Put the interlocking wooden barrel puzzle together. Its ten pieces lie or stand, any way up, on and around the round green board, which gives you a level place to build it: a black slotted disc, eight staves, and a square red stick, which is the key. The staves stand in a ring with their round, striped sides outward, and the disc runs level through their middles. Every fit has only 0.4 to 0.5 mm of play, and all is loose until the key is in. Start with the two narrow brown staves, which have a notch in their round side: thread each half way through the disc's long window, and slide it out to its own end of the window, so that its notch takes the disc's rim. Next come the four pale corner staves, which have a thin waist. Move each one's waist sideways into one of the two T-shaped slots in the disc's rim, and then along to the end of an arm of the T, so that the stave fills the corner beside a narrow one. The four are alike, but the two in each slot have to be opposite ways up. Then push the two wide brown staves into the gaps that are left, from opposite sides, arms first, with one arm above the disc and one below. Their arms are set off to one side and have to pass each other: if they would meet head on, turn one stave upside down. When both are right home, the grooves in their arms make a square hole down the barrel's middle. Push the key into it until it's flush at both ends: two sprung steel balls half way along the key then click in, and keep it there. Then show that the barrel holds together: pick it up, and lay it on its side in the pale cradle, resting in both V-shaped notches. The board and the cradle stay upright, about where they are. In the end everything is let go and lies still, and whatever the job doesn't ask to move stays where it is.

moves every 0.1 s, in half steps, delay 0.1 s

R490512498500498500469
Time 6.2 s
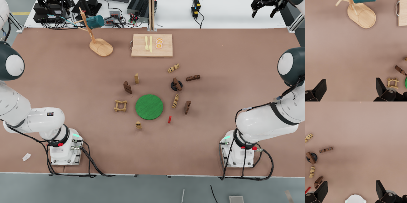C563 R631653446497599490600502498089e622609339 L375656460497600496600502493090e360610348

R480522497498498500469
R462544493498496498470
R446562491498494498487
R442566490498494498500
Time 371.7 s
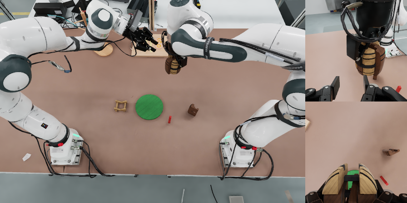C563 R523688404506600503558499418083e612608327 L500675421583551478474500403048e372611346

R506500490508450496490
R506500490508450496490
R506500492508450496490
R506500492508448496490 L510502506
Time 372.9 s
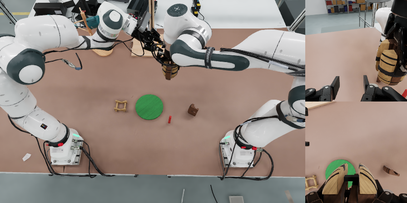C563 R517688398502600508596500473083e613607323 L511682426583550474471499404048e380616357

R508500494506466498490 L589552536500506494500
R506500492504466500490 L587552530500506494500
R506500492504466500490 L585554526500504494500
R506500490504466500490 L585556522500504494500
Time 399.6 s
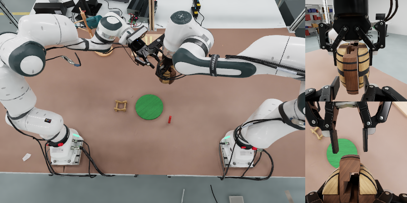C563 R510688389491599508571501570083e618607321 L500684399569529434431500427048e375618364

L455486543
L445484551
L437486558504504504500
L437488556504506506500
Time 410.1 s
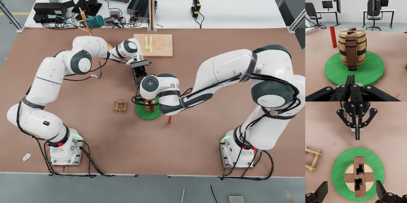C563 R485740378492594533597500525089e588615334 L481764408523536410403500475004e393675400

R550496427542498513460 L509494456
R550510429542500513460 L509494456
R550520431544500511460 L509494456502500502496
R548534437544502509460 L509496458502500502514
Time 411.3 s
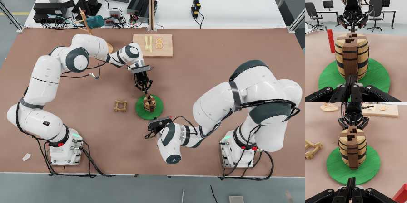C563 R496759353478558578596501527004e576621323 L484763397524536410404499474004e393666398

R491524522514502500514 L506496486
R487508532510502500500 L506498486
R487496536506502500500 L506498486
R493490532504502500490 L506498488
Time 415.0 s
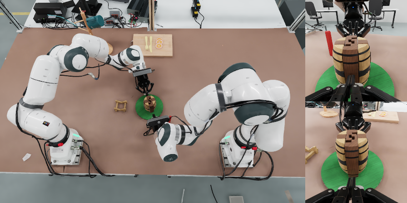C563 R494762362479553582597499526004e570625325 L486763391524537410403500474004e393663396

R487504530500496502514
R487506522
R488506514
R488508510498498500489
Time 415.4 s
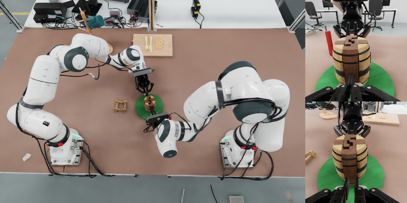C563 R494762366478552582597499526016e570625326 L486763391524537410403500474004e393663396

R486508510496498500486
R486508512496498500486
R484508516
R484506516
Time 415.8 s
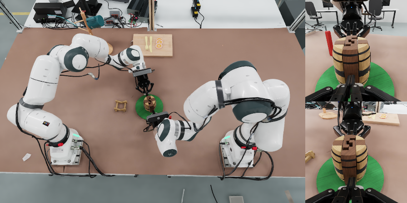C563 R494762367478552582597499526003e570625327 L486763391524537410403500474004e394663396

R484506516
R484506514 L500500498
R484506512 L500500496
R484508512 L502500494500498500496
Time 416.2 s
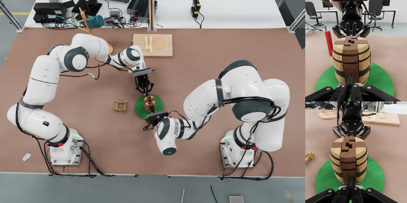C563 R493762369478553582597499526003e570625327 L485763391524537410403500474004e394663396

R484508510 L500500494500498500514
R486508508 L500500494
R486508506 L500500496
R486508506 L500500496500498500489
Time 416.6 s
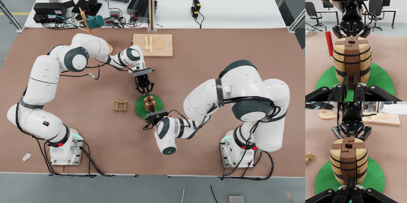C563 R493762370478553582596499526003e570625328 L486763391524537410403500474018e394663396

R490508502 L498500498500498500486
R494508498 L498500502500498500487
R498506492 L496500508
R502506486 L496500512
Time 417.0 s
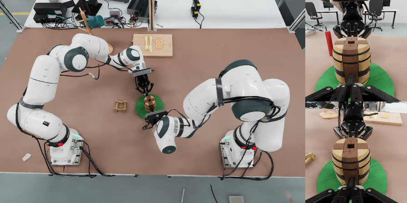C563 R492762370477553581596500527003e570625328 L485763391524537410404499474004e393663396

R502506486 L496500514
R502506482 L496500516
R503506480 L496498518
R503506480 L496498518
R504506484 L498496516
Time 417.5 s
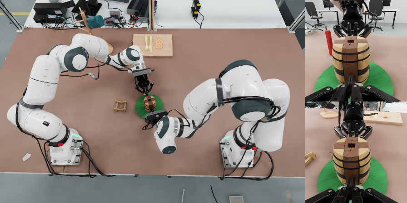C563 R491762369477554581596500528003e570625328 L485763391525537410404499473004e393663396

R506506486 L498496516
R506506488 L498496516
R506506488 L498496514
R508506492 L500496514
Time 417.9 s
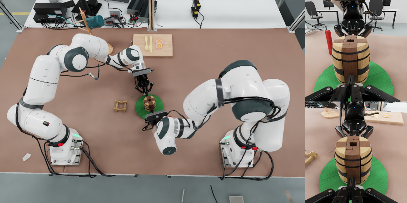C563 R491762368476554581596500528003e570625327 L485763392525537410404499473004e393663396

R508504496 L498496514
R508502500 L498498510
R506500502 L500500506
R504500502
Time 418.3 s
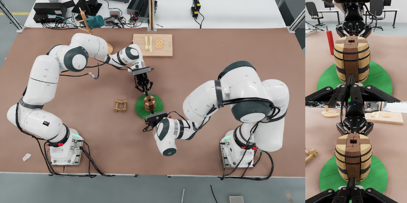C563 R492763367477554581596499528003e569626327 L485762394525537411404500473004e393663396

L502506498
L502506496
L502506496
L502504498
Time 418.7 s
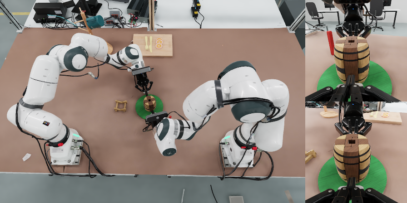C563 R492763367477553581596499527003e569626327 L484762394525537411404500473004e393663396

L502504498
hold
hold
hold
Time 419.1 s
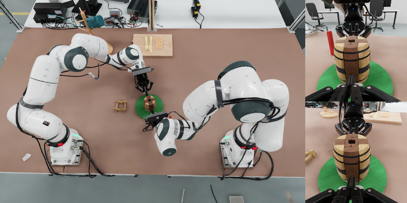C563 R492763367477553581596499527003e569626327 L485763393525536410404500473004e393664397

hold
hold
hold
hold
R502496494 L498498506
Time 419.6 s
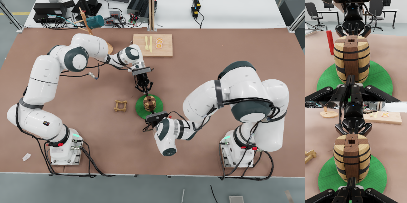C563 R492763367477553581596499527003e569626327 L485763393525537410404500473004e393664397

R504490488 L496494512
R509480470 L493488528
R513468458 L487482540
R517460452500498496496 L485476544
R519452453498496490514 L485474544494500500496
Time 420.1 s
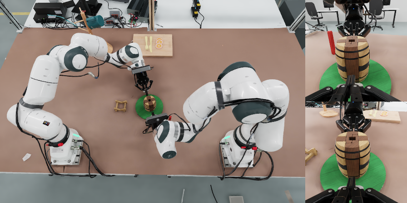C563 R493762363478554581597500526003e570625326 L484761397525537411404501473004e392664397

R523454469491492478500 L491476524486500498540
R524456487485490468500 L498478504478498497540
R522464499479488461490 L504486490478498497540
R520470505473486457486 L510488486480496497540
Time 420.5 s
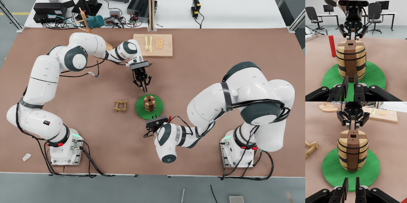C563 R496758357485560578595488527017e574622324 L481758400524532408403501475028e391667399

R520474507471484457487 L514486488482496498540
R518476508469484457500 L516482492486494498540
R516478504469482459536 L516480496488494498535
R512478502469480461536 L516480498490494498522
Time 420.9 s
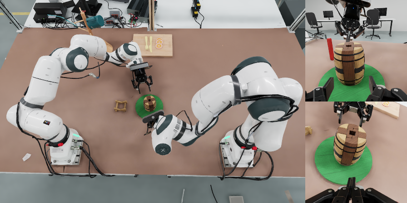C563 R499757357496572570590472534004e579619326 L481758399524528407403500475074e391670400

R508478500467480463535 L514482500492494498509
R502478502465478465521 L514482500492494498500
R500478504465478467508 L512484500492494498500
R498476506463476469500 L512484500492494498500
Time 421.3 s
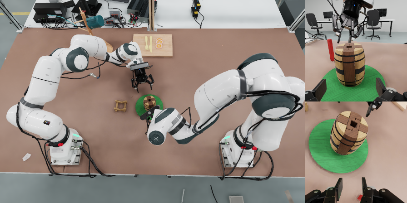C563 R504756356510583555578459547039e583617328 L482757399524527407403500475090e391671400

R498476506463476471500 L510488500494494500500
R498476506463476473500 L506494500
R498474508463476473500
R500472510463476473500
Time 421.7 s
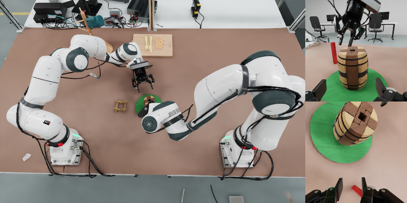C563 R506755355519589542568458560039e584617330 L483756399527524407404500473090e391671400

R500472510461476475500
R498474510461476475500
R498478510459476477500
R496482510457476479500
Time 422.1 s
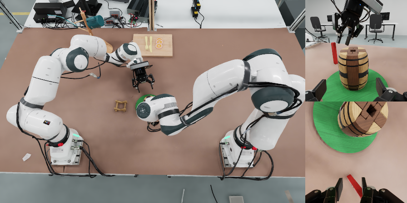C563 R510752355531592524553462576039e584617333 L483756399527524407404500472090e391671400

R494486510455476481500
R492488512455478481500
R490490512454478483500
R490490512452478485500
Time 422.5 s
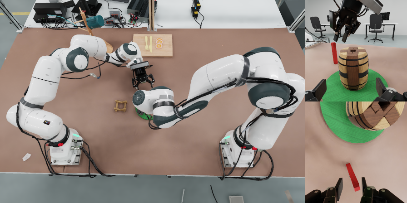C563 R512750354539592510542473586039e583618335 L483756399527524407404500472090e391671400

R488492512452478487500
R490492512452480489500
R486492512462484493500
R482494512470488497500
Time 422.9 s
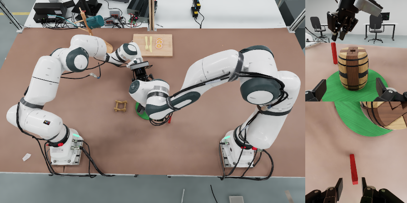C563 R515748354548587492531492595039e580621341 L483756398527524407404500472090e391671400

R480496513480492501500
R480496513488494502500
R480496515492496504500
R482494514494498504500
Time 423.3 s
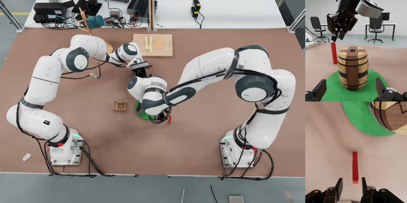C563 R515748354550586488528497596039e579623343 L483756398527524407404499472090e391671400

R482494516494498504500
R482494516496498504500
R484496516
R490500510
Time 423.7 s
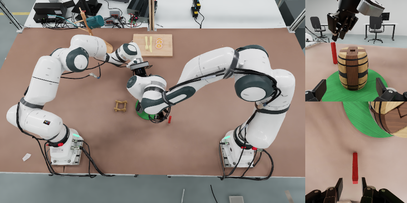C563 R513748355549586487528499596039e578623344 L483756398527524407404499472090e391671400

R494502504
hold
hold
hold
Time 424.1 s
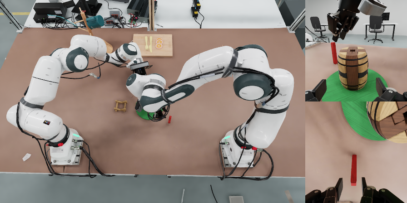C563 R512748355548586486527500596039e578624345 L483756398527524407404499472090e391671400

hold
hold
R502498502
R502498502
R502498502
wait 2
R504500502
R506504502
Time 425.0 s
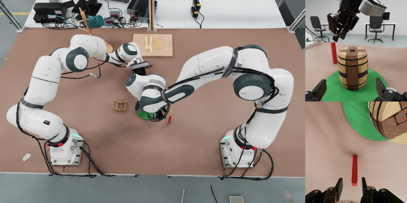C563 R512748355548586486527501596039e578624345 L483756398527524407404499472090e391670400

R510510500
R514518500
R518526500
R522534497
R522538499
R520542499
R518542500502498502500
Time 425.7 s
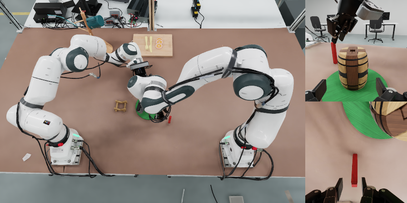C563 R515751354549586485527501596039e578624345 L483756398527524407404499472090e391670400

R516540502
R514534502
R514532504
R514530506
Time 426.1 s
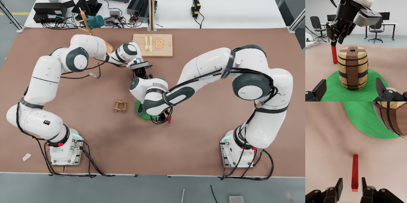C563 R516754353549586485527501596039e578624345 L483756398527524407404499472090e391670400

R512530506
R512530508
R510528508
R508524508
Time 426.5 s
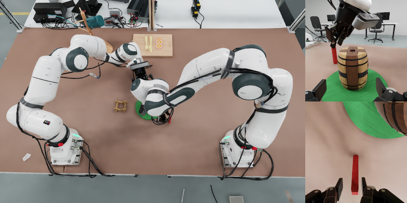C563 R518756353549586485527501596039e578624345 L483756398527524407404499472090e391670400

R508520508
R506518510
R506516510
R504516510
R504516510
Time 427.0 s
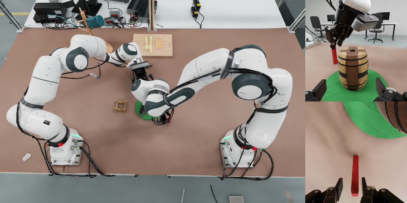C563 R518757353549586485527501596039e577624346 L483756398527524407404499472090e391670400

R506514508
R504510504
R502506502
hold
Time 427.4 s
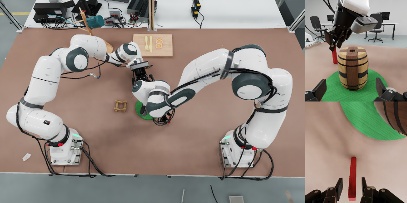C563 R519759354549586487526500597039e577624346 L483756398527524407404500472090e391670400

hold
hold
hold
hold
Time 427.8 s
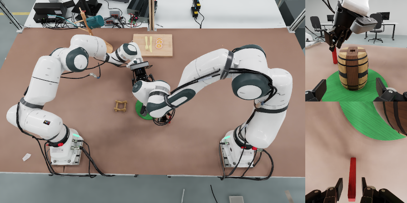C563 R519759354549586487526500596039e577624346 L483756398527524407404500472090e391670400

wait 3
R498498500500500500460
R498498500500500500460
R498498500500500500461
R498498500500500500478
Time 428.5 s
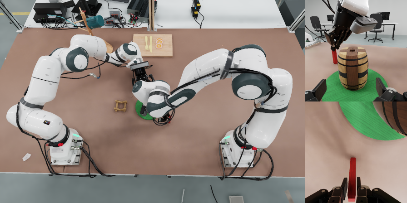C563 R519759354549586487526500596014e577624346 L483756398527524407404500472090e391670400

R498498500500500500486
R498498500500500500486
R498498500500500500486
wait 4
R500492500
R502484500
R500460500498498500490
R500438502498496500490
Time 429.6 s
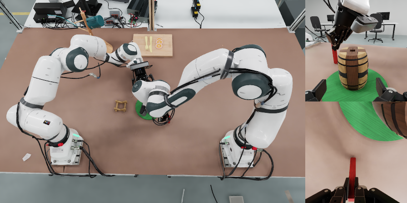C563 R518758354548587487526500596014e578624345 L483756398527524407404500472090e391670400

R494402508500490500490
R486376514498482502490
R473360525498474502490
R461358535498470502490
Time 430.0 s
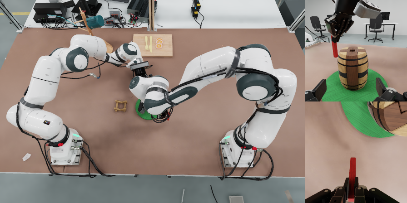C563 R515744357549587490521499598014e581621343 L483756398527524407404500472090e391670400

R445372549498466502490
R433390558496464500490
R427420558494464500490
R423444554494466498490
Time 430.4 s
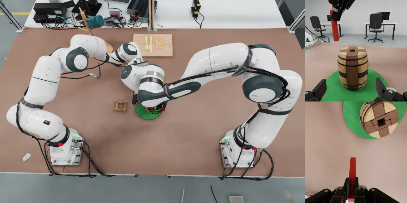C563 R507725365547588500506497600014e581620342 L483756398527524407404500472090e391670400

R427468546494470496490
R423484544494466494490
R423492542494466492490
R427494538494466492490
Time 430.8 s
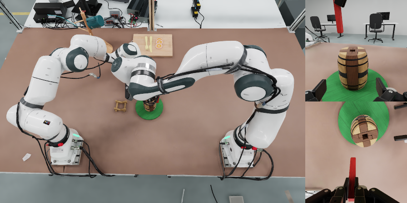C563 R498720373547588506493497600014e577624344 L483756398527524407404500472090e391670400

R447496523494476494490
R454504517494476494490
R462508515496476494490
R468510515496476494490
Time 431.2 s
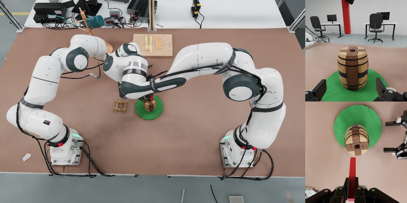C563 R490720379547588510482498598014e570630347 L483756398527524407404500472090e391670400

R476516507496482494490
R484520498496486494490
R492520496496490494490
R494520494496490494490
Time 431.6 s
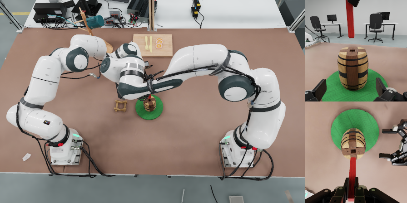C563 R487722381547587513476499597014e568633348 L483756398527524407404500472090e391670400

R494516494498490496490
R494518494498492496490
R492520494498492498490
R492516494498492498490
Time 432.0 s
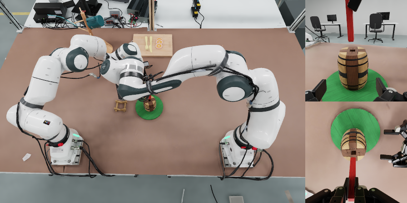C563 R488724381548587513476499597014e567634348 L483756398527524407404500472090e391670400

R492514496498492498490
R494508496498492498490
R494506496498492498490
R494506494498492498490
